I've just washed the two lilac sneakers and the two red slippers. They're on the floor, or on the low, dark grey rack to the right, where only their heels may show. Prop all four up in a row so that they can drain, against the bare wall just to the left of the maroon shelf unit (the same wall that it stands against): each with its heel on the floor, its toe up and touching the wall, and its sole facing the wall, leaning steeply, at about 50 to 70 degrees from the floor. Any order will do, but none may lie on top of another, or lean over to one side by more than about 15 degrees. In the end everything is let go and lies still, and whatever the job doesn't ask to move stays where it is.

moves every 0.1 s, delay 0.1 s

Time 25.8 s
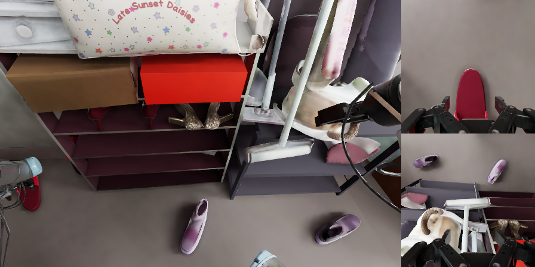C551 R582589333494587549401500487087 L298763356499600501418500443088

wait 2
L500505501
L499511501500500499500
L499524502499499498500
L497536503
L498546503
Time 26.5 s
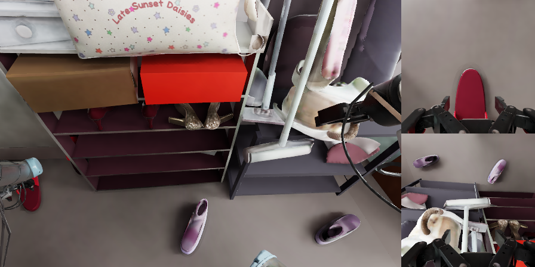C551 R582589333494587549401500487087 L298765356499600501418500443088

L498552502
L499550501
L500546501
L500538501
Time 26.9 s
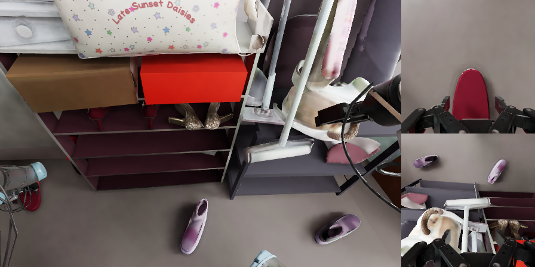C551 R582589333494587549401500487087 L297777357500600500418500442088

L500531501
L500523501
L500516500
L501510500
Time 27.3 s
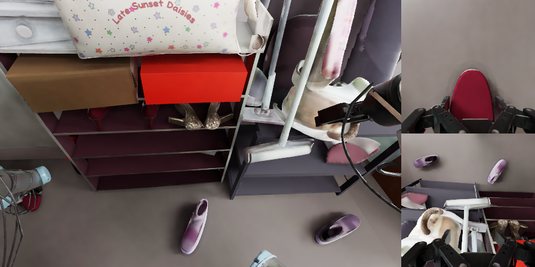C551 R582589333494587549401500487087 L297785357500600500418500442088

L501506500
L501504501500500500460
L500503501500500500460
L500502501500500500460
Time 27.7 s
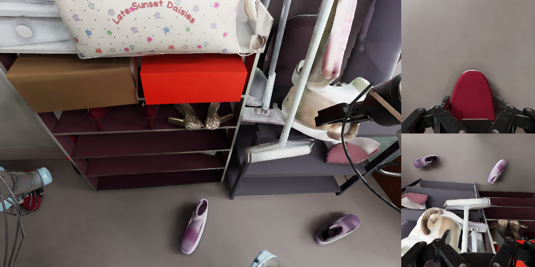C551 R582589333494587549401500487087 L297786357500600500418500442088

hold
L501501501500500499460
L503499498500500499460
L503499498500500499460
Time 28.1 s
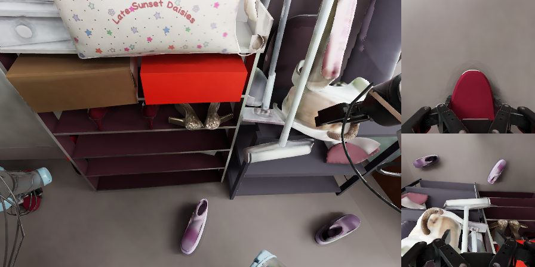C551 R582589333494587549401500487087 L297786357500600500418500442078

L503499498500500499460
L503499498
L502499499
hold
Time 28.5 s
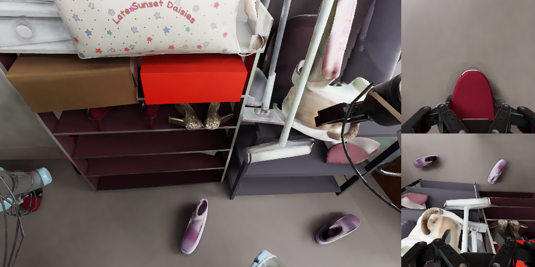C551 R582589333494587549401500487087 L297786356500600500419501442077

L501500499500500500460
L501500499500500500460
L501497499501500501460
L501494500503500502490
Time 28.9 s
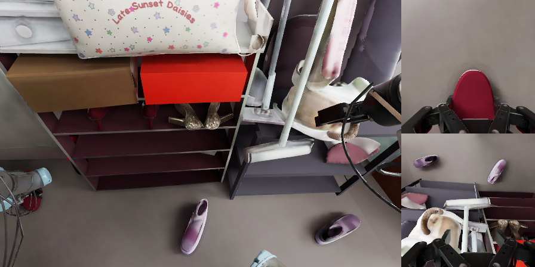C551 R582589333494587549401500487087 L297786356500600501419501442075

L503488503508502506490
L503481508514504510490
L505475513521506514490
L507471517526509517490
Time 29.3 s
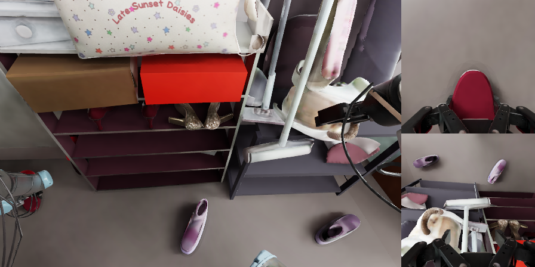C551 R582589333494587549401500487087 L298784356497600506418501443075

L507473516524509516490
L507476515522508514490
L505482511515506510490
L504487508510504506490
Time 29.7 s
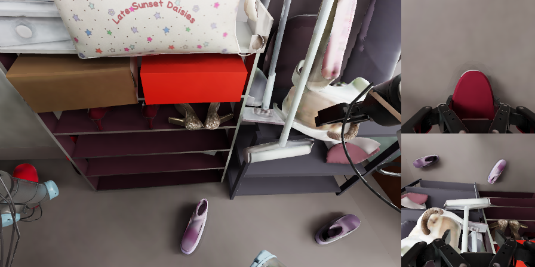C551 R582589333494587549401500487087 L299779360485595526414501449075

L502492505505502504490
L501495503503501502490
L501496503
L500497502
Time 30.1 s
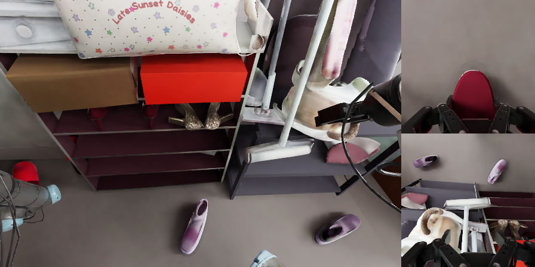C551 R582589333494587549401500487087 L300777361482593532413500450075

L500497502
L500498502
hold
hold
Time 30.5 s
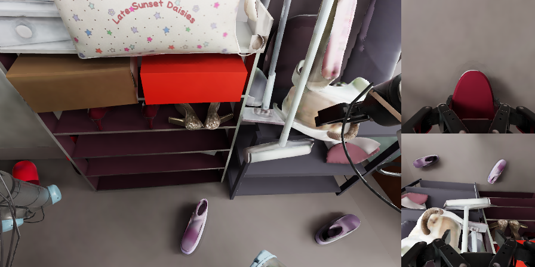C551 R582589333494587549401500487087 L300776361481593533413500451075

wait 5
L502498504503502501490
L505495508506504503490
L512489521514509506490
L520485531520513509490
L528482544527518511490
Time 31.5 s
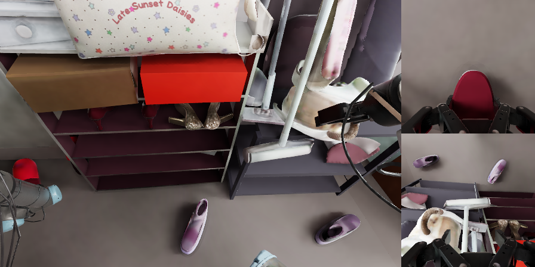C551 R582589333494587549401500487087 L301774364480590538411501454075

L534479554533522513490
L537480563535524512490
L538481570537525511490
L536487572534523508490
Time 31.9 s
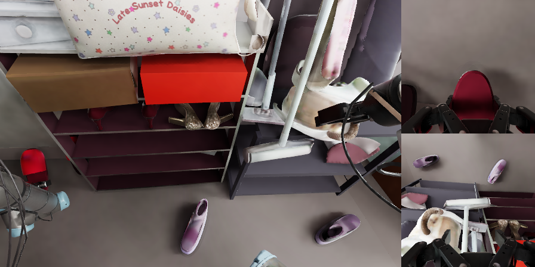C551 R582589333494587549401500487087 L307770375480578559406502466075

L532494572531521506490
L525503563523516504490
L518510554517512503490
L512514541510508502490
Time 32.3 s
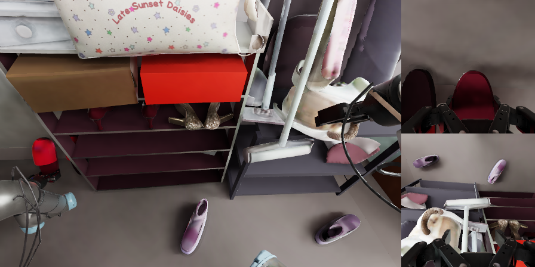C551 R582589333494587549401500487087 L314767393489557581401502485075

L507517531506505501490
L504516521503502500490
L502515515
L501512509
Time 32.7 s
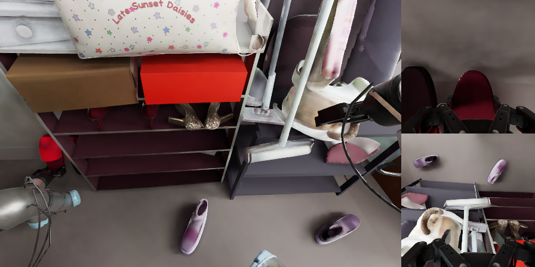C551 R582589333494587549401500487087 L317770403494550587400502492075

L501509506
L501507503
L501505501
L501504499
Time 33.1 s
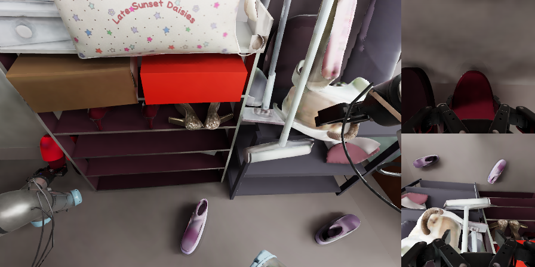C551 R582589333494587549401500487087 L317772405494549587400502492075

L501504499
L501503499
L501503499
hold
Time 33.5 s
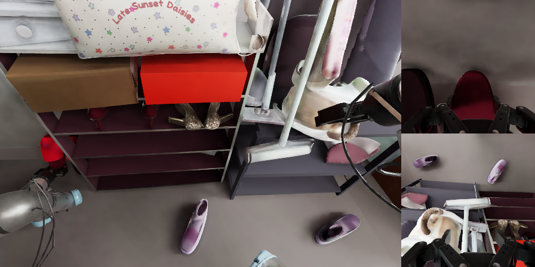C551 R582589333494587549401500487087 L317773405494549587400502492075

hold
hold
hold
L500500500500500500514
L500500500500500500513
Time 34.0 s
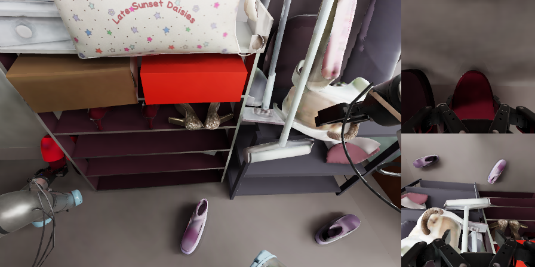C551 R582589333494587549401500487087 L317773405494549587400502492075

L500500500500500500513
L500500500500500500513
L500499496500500500513
L500496493
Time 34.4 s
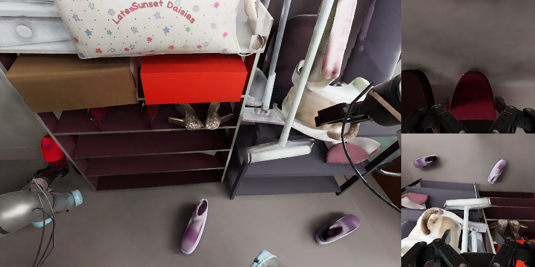C551 R582589333494587549401500487087 L317773405494549587400502492088

L501491484
L501484477
L505475464499499501500
L511469452498497501500
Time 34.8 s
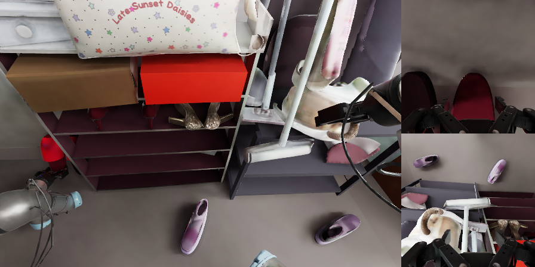C551 R582589333494587549401500487087 L318773402494550586400502491088

L523465439495491500500
L534462430493486499500
L551463424490479498500
L564464421487473497500
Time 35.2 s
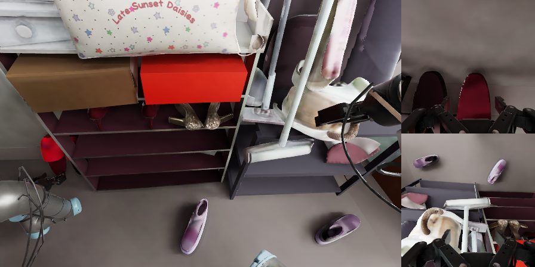C551 R582589333494587549401500487087 L323766388489553584401502485088

L574467424485469496500
L580470426484466495500
L582472433485465494500
L582475438486465493500
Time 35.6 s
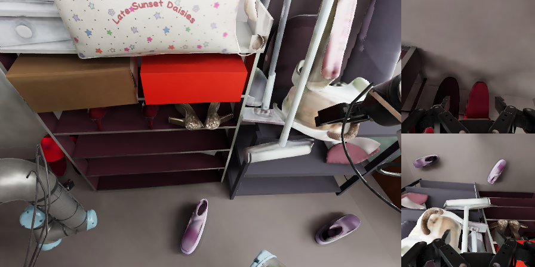C551 R582589333494587549401500487087 L340759370472564572408503462088

L583476445487465492500
L585478450487464492500
L590479454488463490500
L595479456488461489500
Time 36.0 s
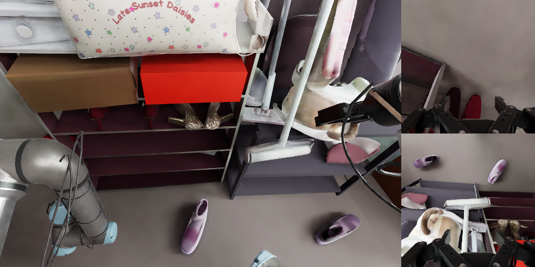C551 R582589333494587549401500487087 L360755356459575552423502436088

L602479459489459488500
L607479461490457486500
L611480465491455485500
L614481467492454484500
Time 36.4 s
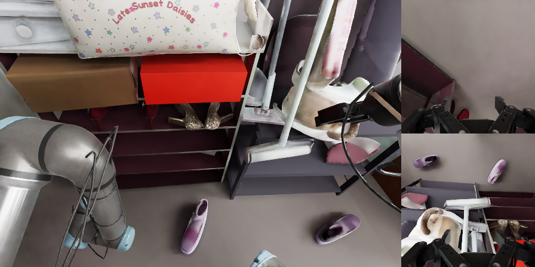C551 R582589333494587549401500487087 L385751347454584529449502414088

L617482470494453483500
L619483473495453483500
L620484477498452483500
L622485481499452483500
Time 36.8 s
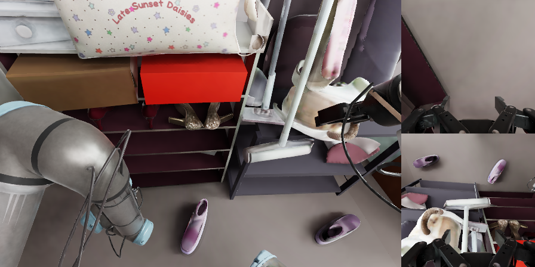C551 R582589333494587549401500487087 L412747340460591507485501401088

L622486484501452483500
L623487486503452483500
L624489489505453484500
L624490490506453484500
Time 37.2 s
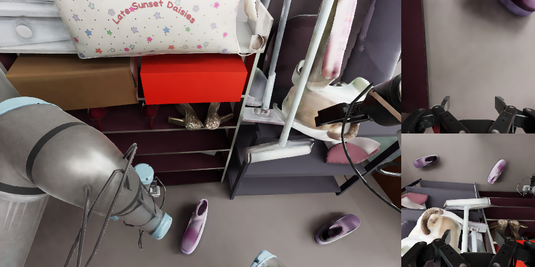C551 R582589333494587549401500487087 L441745335473596494525501403088

L624491491507453485500
L624492492509453485500
L624495493510454487500
L624498494511454488500
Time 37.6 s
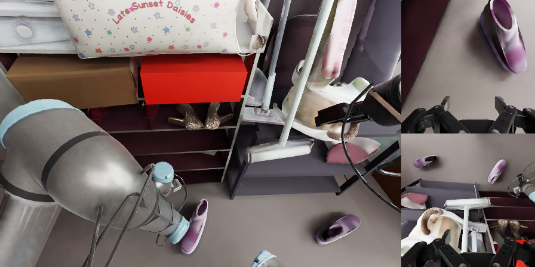C551 R582589333494587549401500487087 L471743333488599493560501420088

L615504494510458490500
L606509495510463491500
L585511496508471493500
L566512497506478495500
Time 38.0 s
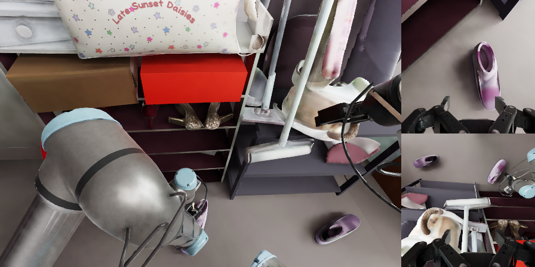C551 R582589333494587549401500487087 L495743332497600498582501443088

L543509498504486497500
L526506499502492498500
L514503500501496499500
L507501501
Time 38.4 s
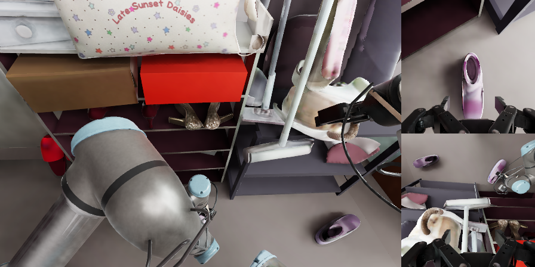C551 R582589333494587549401500487087 L510746331501600503591500459088

L504500501
L502499501
hold
hold
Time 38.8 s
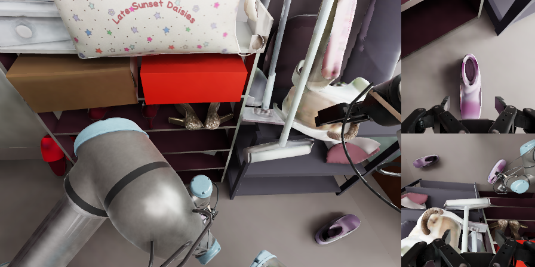C551 R582589333494587549401500487087 L512746331501600503592500460088

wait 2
L500506500
L501511501
L501526501499500501500
L501540501
L501552501
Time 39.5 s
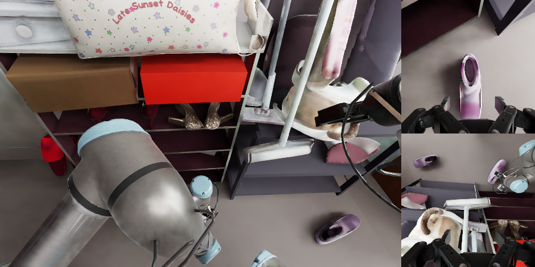C551 R582589333494587549401500487087 L512749331501600503592500460088

L501560501
L500560501
L500558501
L499549501
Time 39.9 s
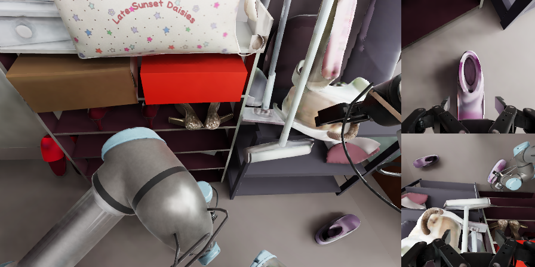C551 R582589333494587549401500487087 L513762331500600503592501460088

L499541500
L499531500
L499523500
L499515500
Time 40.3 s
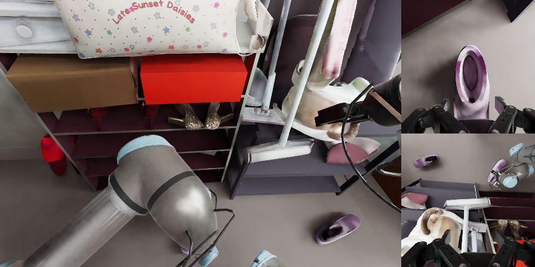C551 R582589333494587549401500487087 L513771331500600503592501460088

L499510500
L500505500499500500460
L500501500499500500460
L500500499499500500460
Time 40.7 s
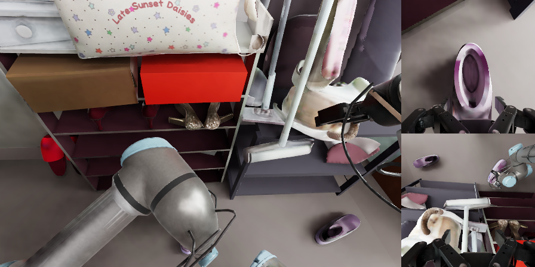C551 R582589333494587549401500487087 L513774332500600502592501460088

hold
L499500499500500500460
L500500500500500500460
L500500500500500500460
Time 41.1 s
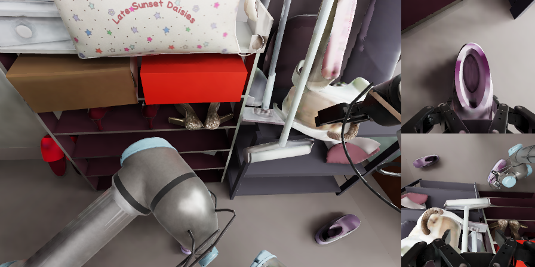C551 R582589333494587549401500487087 L512775331500600502592501460072

L500500500500500500460
L499496500
L498493500
L491484501498503500490
L485476502498505500490
L469468504496511502490
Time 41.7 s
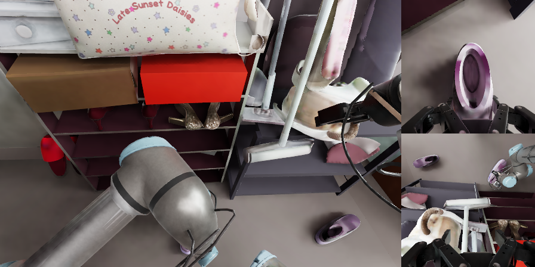C551 R582589333494587549401500487087 L512773331500600502591501459072

L455461506494515503490
L435460508493521504490
L420459510491525505490
L406463511490529507490
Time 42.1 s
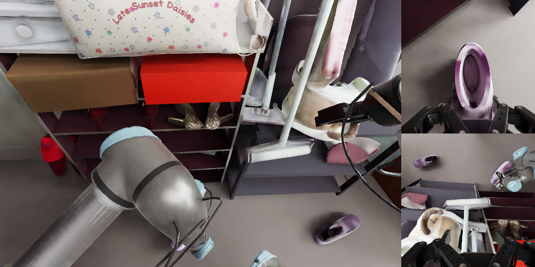C551 R582589333494587549401500487087 L502765333498600498586501449072

L397466511490531508490
R503506498500501500500 L391470511490532509490
R506512497500503500500 L388473512490533510490
R513528494500506500500 L386476512490534511490
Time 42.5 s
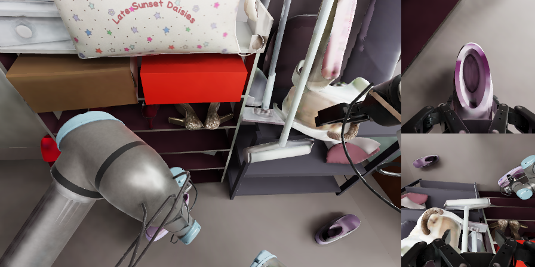C551 R582589333494587549401500487087 L482757336491599492573501432072

R519541491500509500500 L385478513491534511490
R528558489499513501500 L384480513492535512490
R534572487499516501500 L384482514493535513490
R539582488499518500500 L383484514494536514490
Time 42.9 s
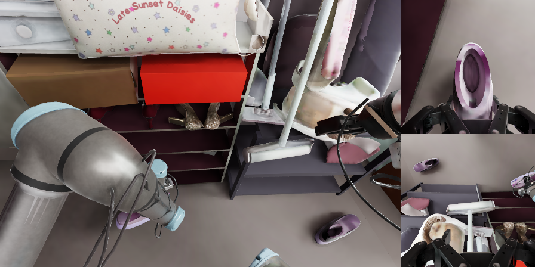C551 R586598331497587549400500494087 L451751340478597489548501412072

R543588489499519500500 L383485515495536514490
R545591491499520500500 L383487516496537515490
R546592493499520500500 L383488517497537515490
R547592495499520500500 L385489517498537515490
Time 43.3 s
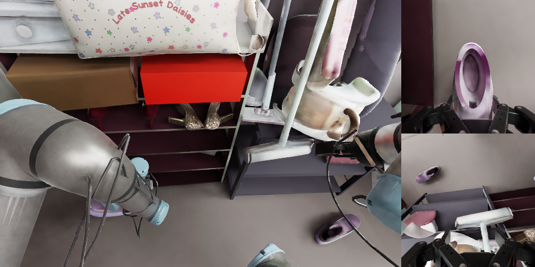C551 R596618329504588548400500509087 L423748344464593494519501402072

R548593497499520500500 L385491516499536516490
R549593499499520500500 L388492515500535515490
R550592500500520500500 L390493515501534515490
R550592501501520500500 L395494514502532514490
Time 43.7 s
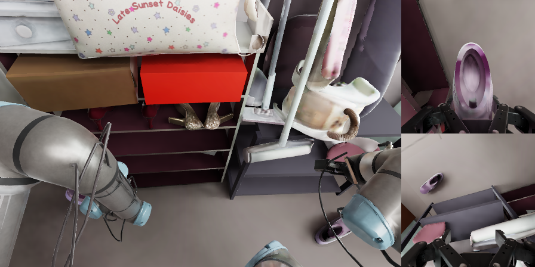C551 R608640328512588546403500526087 L396746349453588507489501401072

R551591501501521500500 L398495514503531514490
R551591501502521499500 L402495513504530513490
R551591501503521499500 L404496513504529512490
R550591500503521498500 L405496515505529512490
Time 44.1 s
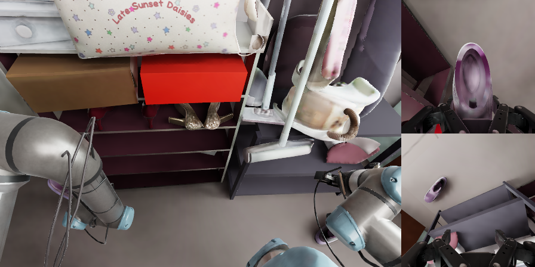C551 R619659329519588544408500540087 L374745352448583520465501406072

R550591499504521498500 L404496515506529512490
R549591497505521497500 L401496518507530512490
R548591496506521496500 L397496520508531512490
R547591494506521495500 L394497523510533511490
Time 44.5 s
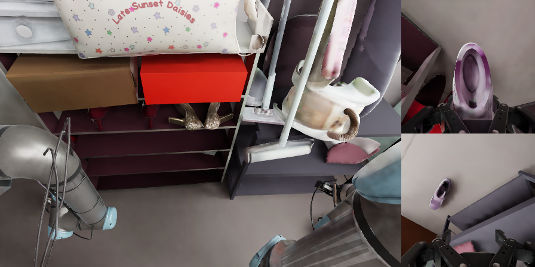C551 R633684329529586543418500557087 L349744357448576539441501419072

R545592492507521494500 L392497526511535511490
R543592489507522493500 L393499531512536511490
R541594486508522492500 L394500535513538510490
R537595481509522491500 L402502540513538509490
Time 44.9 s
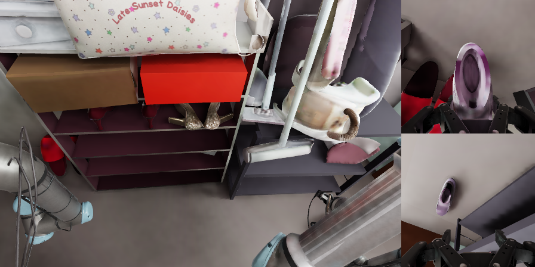C551 R645706328541582541429500570087 L324744364457568559421502439072

R534595477509522489500 L409505544513538508490
R528595470509523488500 L421509549512536507490
R523594465509523487500 L432513552512534505490
R515587462508521487500 L446515552510528504490
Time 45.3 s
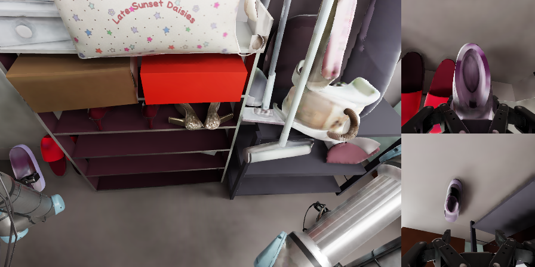C551 R654728324555575538443500582087 L302745376474559576406501467072

R510579461507519487500 L458517551509524503490
R504562466506515489500 L471515542506517502490
R501548471505512491500 L481513534504512501490
R499531480503508494500 L489509522502508500490
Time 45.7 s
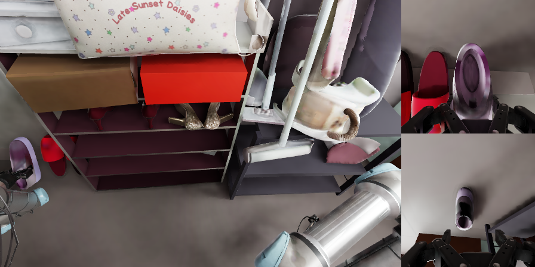C551 R657746316567567533456500590087 L291749387488553584401501486072

R499519487502505497500 L494506513501504500490
R499510493501503499500 L497504507
R500505496 L498502503
R500503498
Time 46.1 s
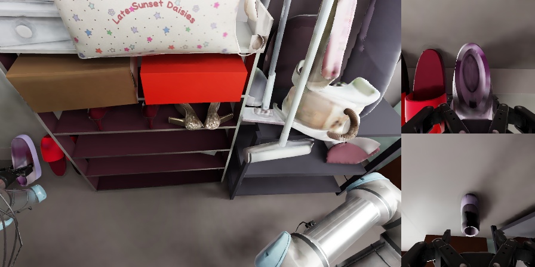C551 R657753311572563530462500592087 L289751393493551585400501492072

hold
hold
hold
hold
